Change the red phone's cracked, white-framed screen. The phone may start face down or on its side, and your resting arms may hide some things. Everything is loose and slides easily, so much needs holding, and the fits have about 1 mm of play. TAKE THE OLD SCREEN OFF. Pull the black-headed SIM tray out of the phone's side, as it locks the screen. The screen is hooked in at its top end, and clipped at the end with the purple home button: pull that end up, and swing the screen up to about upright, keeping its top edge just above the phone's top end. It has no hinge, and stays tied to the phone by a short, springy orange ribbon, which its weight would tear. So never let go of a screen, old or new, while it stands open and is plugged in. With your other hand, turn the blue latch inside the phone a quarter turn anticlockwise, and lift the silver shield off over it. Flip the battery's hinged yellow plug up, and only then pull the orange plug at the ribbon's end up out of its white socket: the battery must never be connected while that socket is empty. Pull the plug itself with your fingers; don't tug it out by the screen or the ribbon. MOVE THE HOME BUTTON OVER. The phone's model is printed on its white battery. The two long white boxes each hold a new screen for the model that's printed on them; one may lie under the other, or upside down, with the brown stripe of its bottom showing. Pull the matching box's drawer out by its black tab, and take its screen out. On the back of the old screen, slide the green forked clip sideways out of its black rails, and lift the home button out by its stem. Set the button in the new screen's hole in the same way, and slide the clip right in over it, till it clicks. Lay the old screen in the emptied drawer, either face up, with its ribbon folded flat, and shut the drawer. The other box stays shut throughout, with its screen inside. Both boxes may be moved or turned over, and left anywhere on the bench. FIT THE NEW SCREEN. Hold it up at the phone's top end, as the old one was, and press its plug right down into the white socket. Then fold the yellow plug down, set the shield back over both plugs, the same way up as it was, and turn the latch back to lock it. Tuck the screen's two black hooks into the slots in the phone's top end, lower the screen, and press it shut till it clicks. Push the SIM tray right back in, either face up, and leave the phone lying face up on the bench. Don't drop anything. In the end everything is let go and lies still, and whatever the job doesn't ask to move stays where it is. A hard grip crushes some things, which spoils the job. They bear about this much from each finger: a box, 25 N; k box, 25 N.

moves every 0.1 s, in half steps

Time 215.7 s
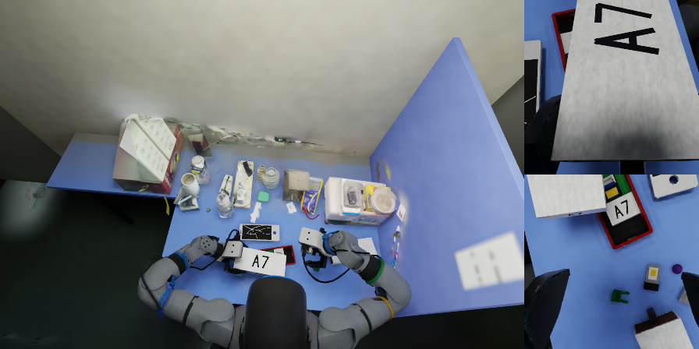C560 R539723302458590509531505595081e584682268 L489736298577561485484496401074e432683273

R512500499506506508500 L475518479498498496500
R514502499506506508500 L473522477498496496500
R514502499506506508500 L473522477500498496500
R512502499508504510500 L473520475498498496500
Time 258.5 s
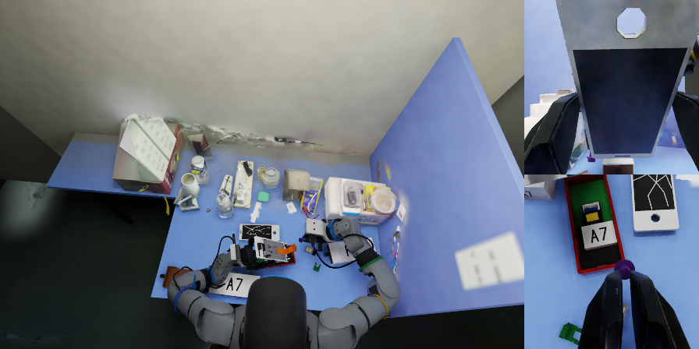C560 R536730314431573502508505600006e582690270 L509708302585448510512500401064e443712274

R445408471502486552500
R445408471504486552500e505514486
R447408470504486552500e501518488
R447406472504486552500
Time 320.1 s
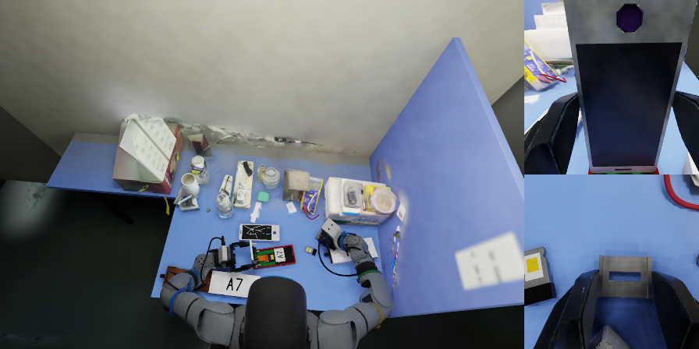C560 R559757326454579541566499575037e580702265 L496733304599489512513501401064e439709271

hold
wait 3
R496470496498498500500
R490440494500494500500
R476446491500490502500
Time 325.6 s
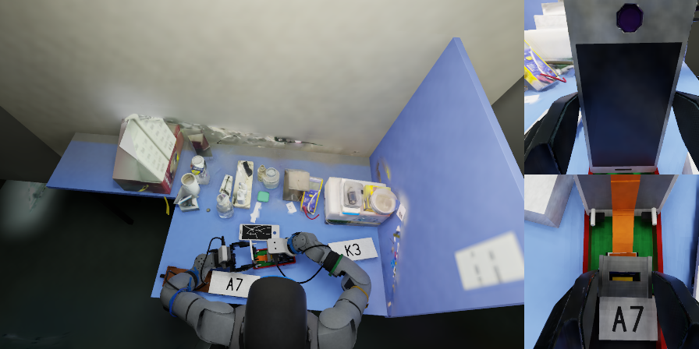C560 R510751305439579493489501599037e568704278 L496733304599489512513501401064e439709271

R492508498
R492506498
R492508498
R492508498
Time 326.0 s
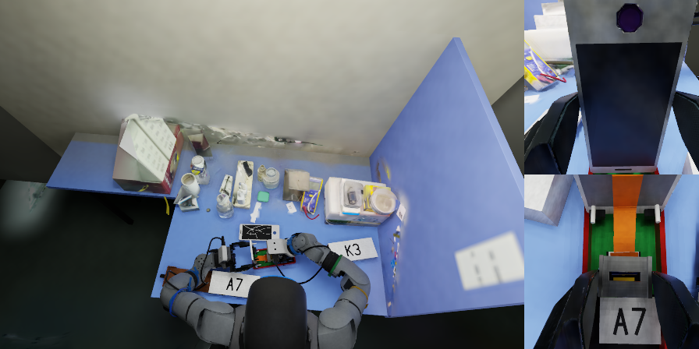C560 R510753305439579493489501599037e568705277 L496733304599489512513501401064e439709271

R492504498
R492502498
R492500498
R492500498
R492498498
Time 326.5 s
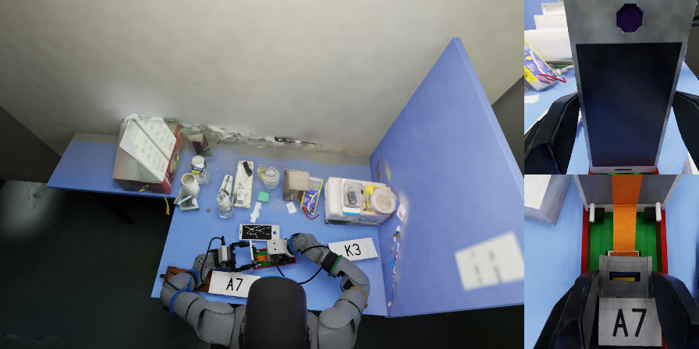C560 R509753305439579493489501599037e568705277 L496733304599489512513501401064e439709271

R492498498
R494498498
hold
hold
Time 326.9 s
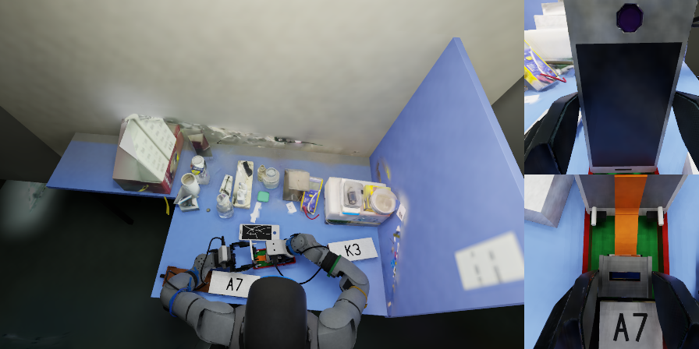C560 R509753305439579492488501599037e568705277 L496733304599489512513501401064e439709271

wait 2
R500502502
R498506502504498498500
R498508502
R500506502
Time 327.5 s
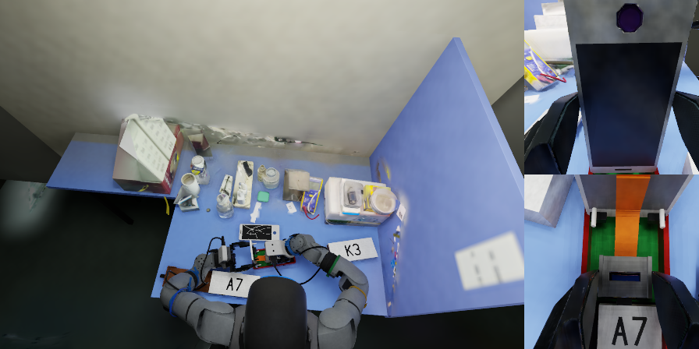C560 R508754305440580493487499599037e567706278 L496733304599489512513501401064e439709271

R502506502
R502508502
R502510502
R502508500
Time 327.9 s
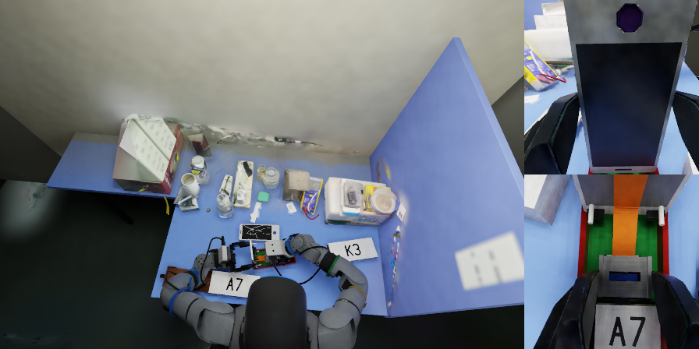C560 R508755305440580493487498599037e567706278 L496733304599489512513501401064e439709271

R502508500
R502510500
R502512500
R502508498
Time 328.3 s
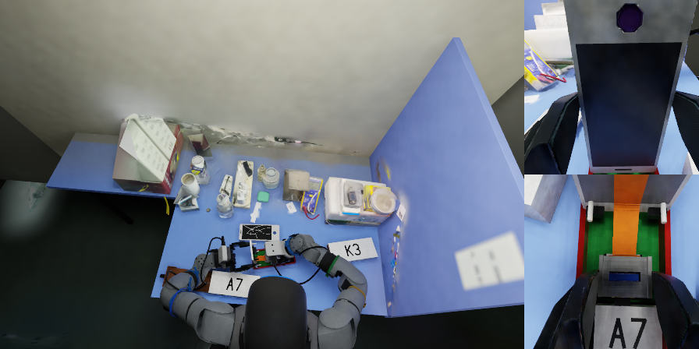C560 R508756305440580493486499599037e566706278 L496733304599489512513501401064e439709271

R502506500
R502504500
R502504500
R502504500
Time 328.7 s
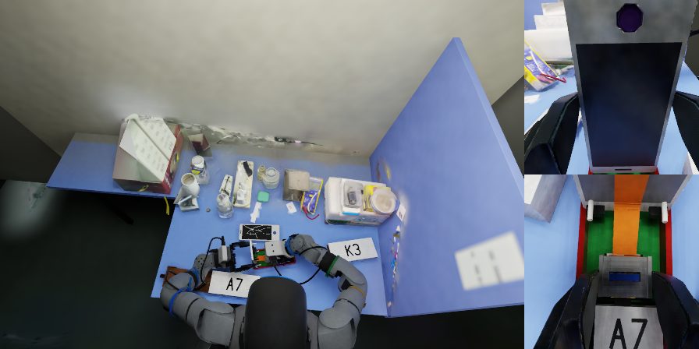C560 R508756305440580493486499599037e566706277 L496733304599489512513501401064e439709271

hold
hold
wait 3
R502502500500500498514
hold
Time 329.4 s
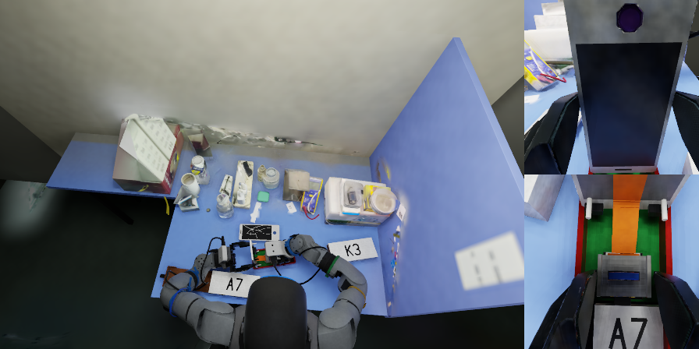C560 R509757305440580493487499599043e566706277 L496733304599489513513501401064e439709271

R500500498500500500496
R498500500500500500490
R498498498500500500493
R498496498
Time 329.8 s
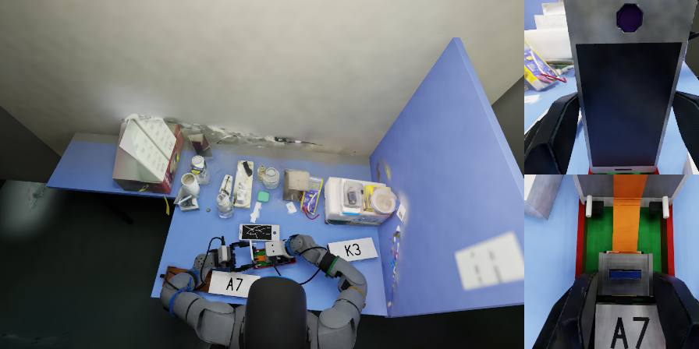C560 R509757305441580494488499599038e566706277 L496733304599489513513501401064e439709271

R498496498
hold
R498498500500498502504
hold
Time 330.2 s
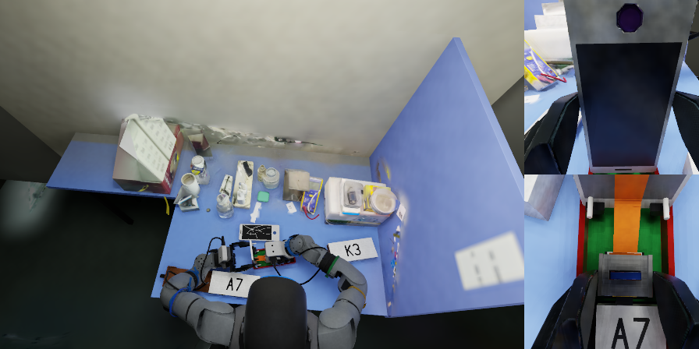C560 R508757305440580494487498599040e566706277 L496733304599489513513501401064e439709271

hold
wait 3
R500496500
R500490500
R500486500
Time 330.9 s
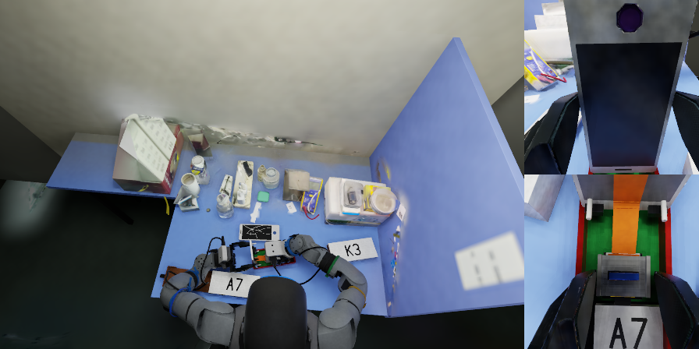C560 R509756305441580494487498599041e567706278 L496733304599489513513501401064e439709271

R502484500
R500480500
R498476500
R502484498498518504460
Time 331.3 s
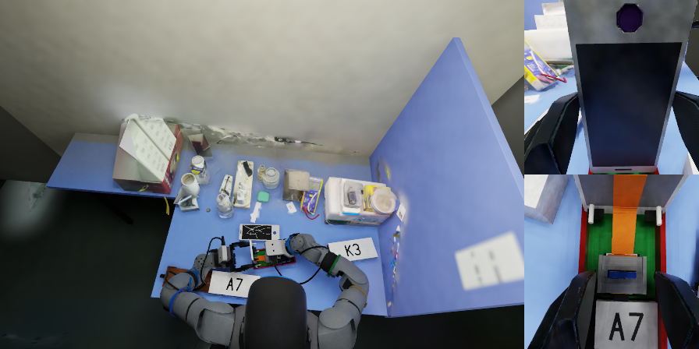C560 R509753305441580494487498599035e568705277 L496733304599489513513501401064e439709271

R508492496498534506460
R512498493498544508472
R512498493498546508491
R510502496498542506500
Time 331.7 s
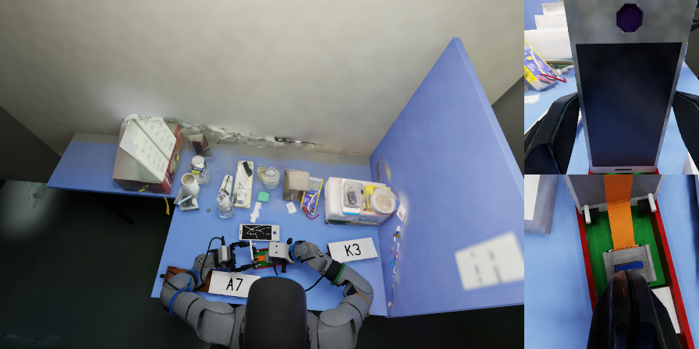C560 R511754304438578508511499599000e571708272 L496733304599489513513501401064e439709271

R510506496498540506500
R504510498500524504500
R494512496500512504500
R486508497
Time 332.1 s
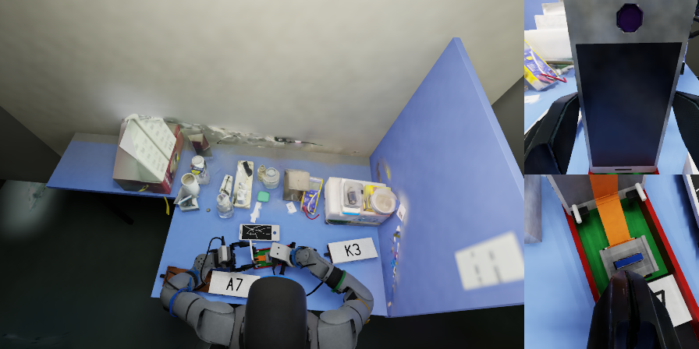C560 R511755304438577517525499597000e571711268 L496733304599489513513501401064e439709271

R486508493
R486508491
R484506493
R484506497
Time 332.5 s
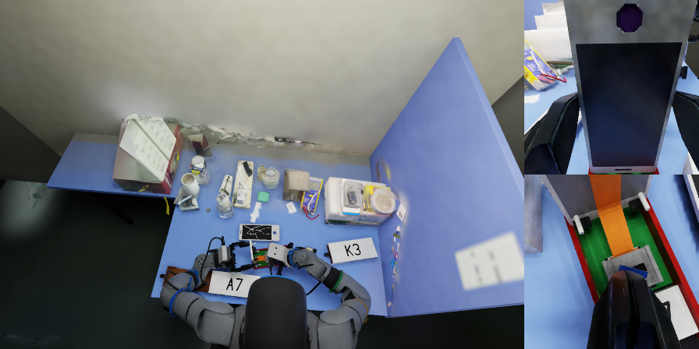C560 R509755304438577517526499597000e569712268 L496733304599489513513501401064e439709271

R488506503
R492506500
R496506496
R498506494
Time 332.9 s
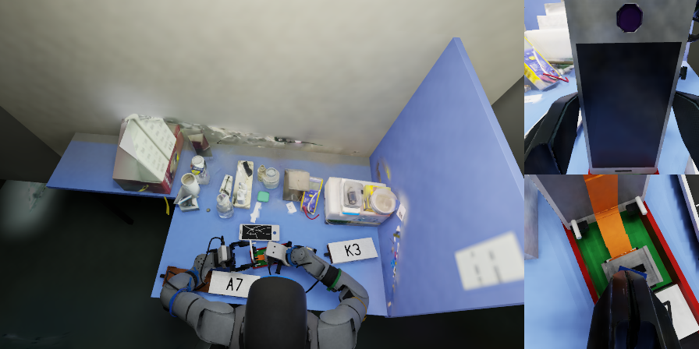C560 R508755305438577517525499597000e568712269 L496733304598489514514501401064e439709271

R498508494
R500500492
R500490492
R502490492498496504500
R506488496500494508500
R508492500501492512500
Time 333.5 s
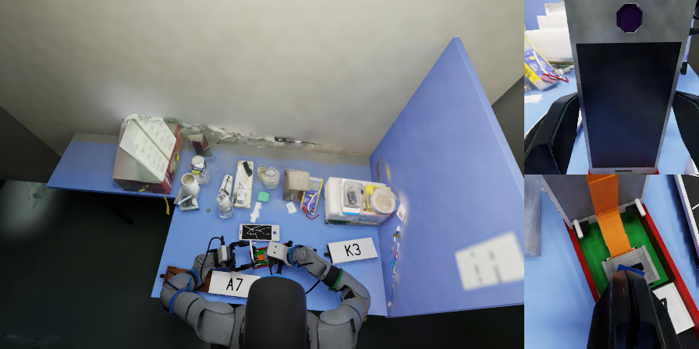C560 R508754305437576517524498597000e570711269 L496733304598489514514502401064e439709271

R508494498501494512500
R506496498500496510500
R506496498500496508500
R504496498500496506500
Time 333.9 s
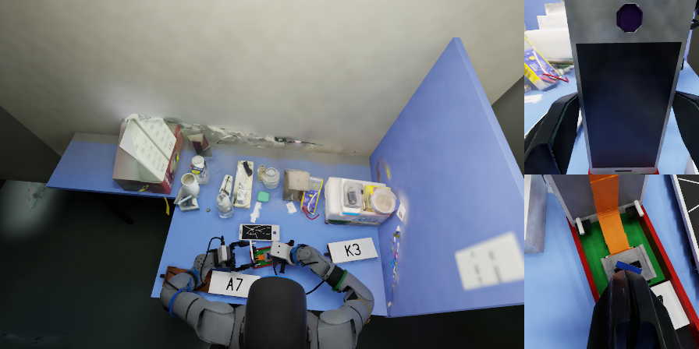C560 R509753305432572515520499598000e571711267 L496733304598489514514502401064e439709271

R508498498500496506500
R508498498500496508500
R510498498500498508500
R508498500500498508500
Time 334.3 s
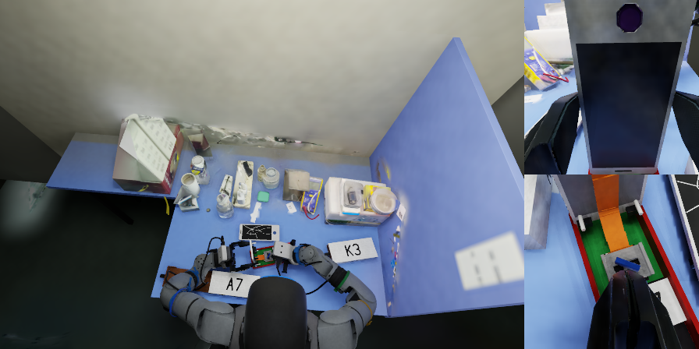C560 R511752305429569514518499598000e573710266 L496733304598489514514502401064e439709271

R508498500500496506500
R508498500500496508500
R510498500500496506500e501506488
R510498500500498508500
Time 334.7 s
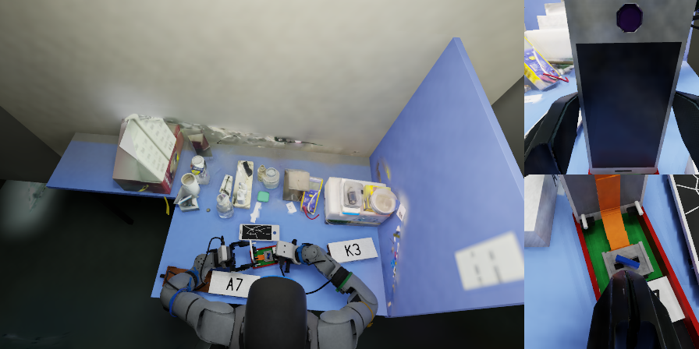C560 R511751305426566512516500599000e573710265 L496733304598489514514501401064e439709271

R508498502
R506498500
R504502498
R504502498
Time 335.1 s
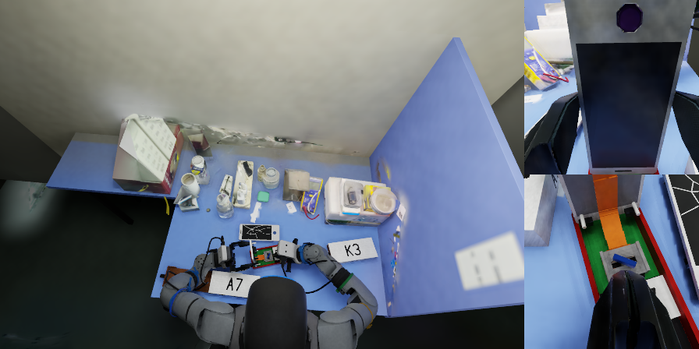C560 R512751305425565512516500599000e573711264 L496733304598489514514501401064e439709271

R502502498
R502502498
R502502498
hold
hold
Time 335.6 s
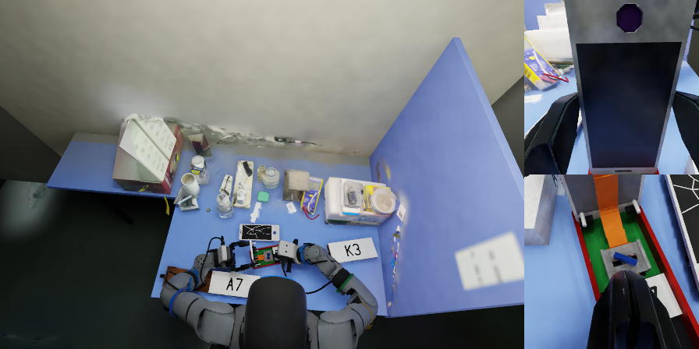C560 R512751305425565512516500599000e573711265 L496733304598489514514501401064e439709271

hold
R494506496497502486500
R486512495495508470500
R484524493494508468500
R488532491495506476500
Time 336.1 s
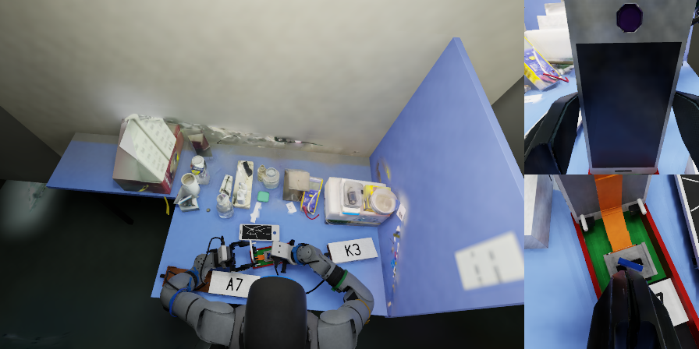C560 R510753304434574513519500598000e571711268 L496733304598489514514501401064e439709271

R498528494495504486500
R492516496498500492500
R490508496
R484504499
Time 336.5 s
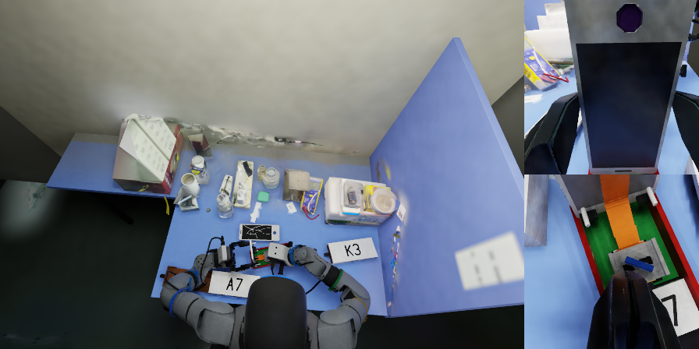C560 R509756303437577512520501598000e569712269 L496733304598489514514501401064e439709271

R484502501
R484502505
R488502509
R492502506
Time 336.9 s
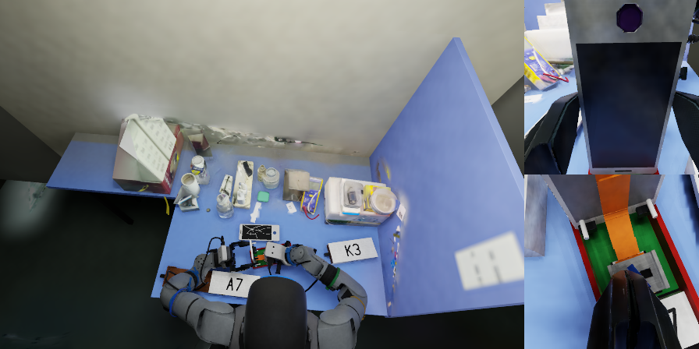C560 R507755304437577512519501598000e567712270 L496733304598489514514501401064e439709271

R496502504
hold
hold
R498494500
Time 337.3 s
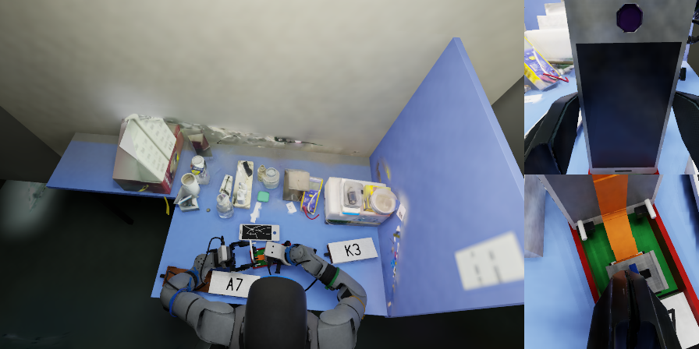C560 R507756304438577512519501598000e567712270 L496733304598489514514501401064e439709271

R498486500502500500500
R502484500502496506500
R506486504502496510500
R508490504503494512500
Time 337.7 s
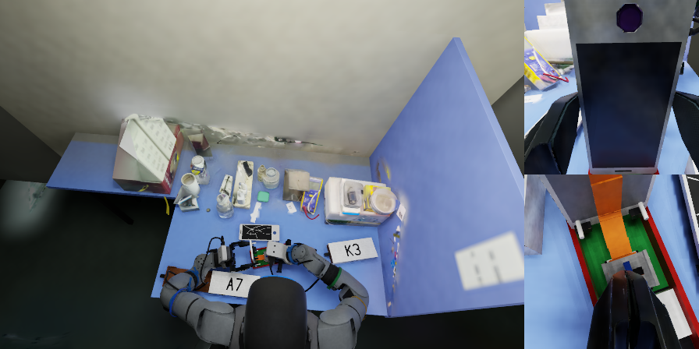C560 R508754305436576513518499598000e569712270 L496733304598489514514501401064e439709271

R506492502500494510500
R506492502500494510500
R506494500498496510500
R504496500498496508500
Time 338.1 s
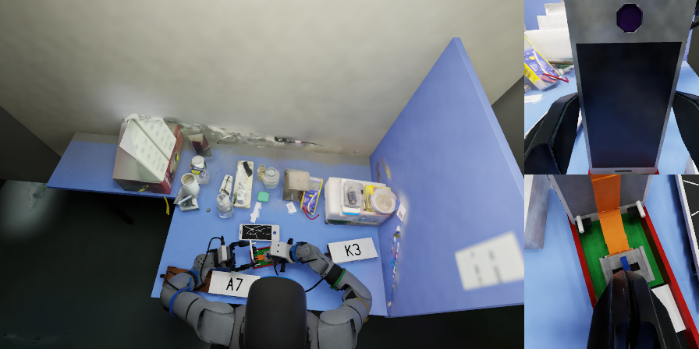C560 R509753306432573511515499599000e570711268 L496733304598489514514501401064e439709271

R504496500498496508500
R504494500498496508500
R506494502500498508500
R506494500500498508500
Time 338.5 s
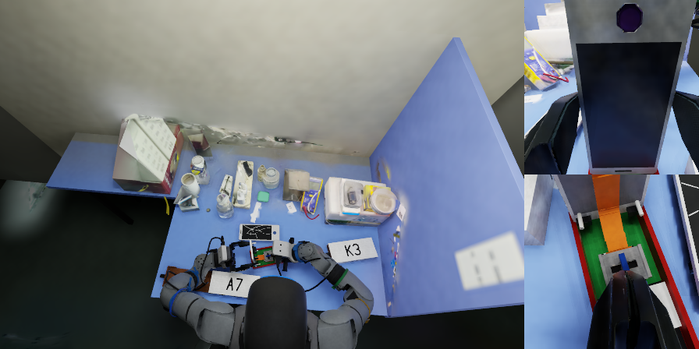C560 R510752306430570510513498599000e571711268 L496733304598489514514501401064e439709271

R506494500498496510500
R506494500498496510500
R506494502498496510500
R506494500498496508500
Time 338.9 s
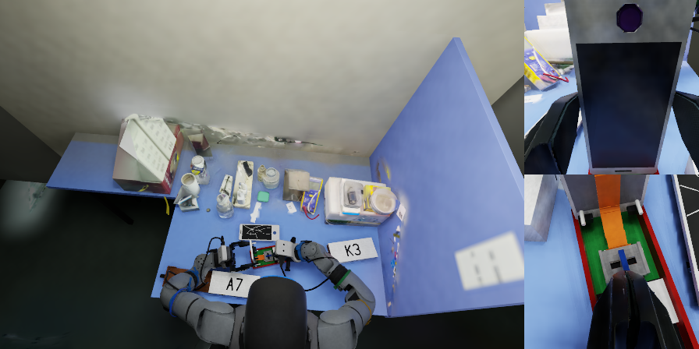C560 R511752306426567508510499599000e572710267 L496733304598489514514501401064e439709271

R504494502500498508500
hold
hold
hold
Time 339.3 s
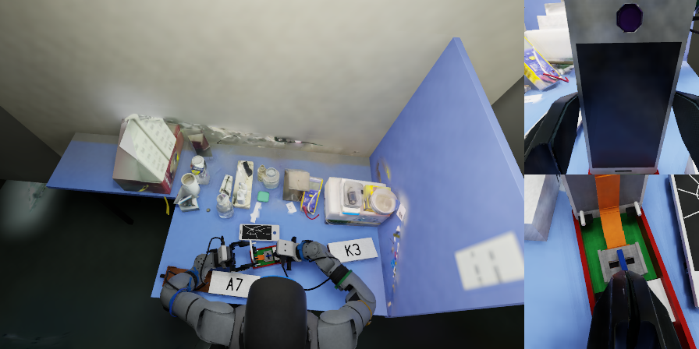C560 R512751306425566508509498600000e572710267 L496733304598489514514501401064e439709271

hold
hold
hold
hold
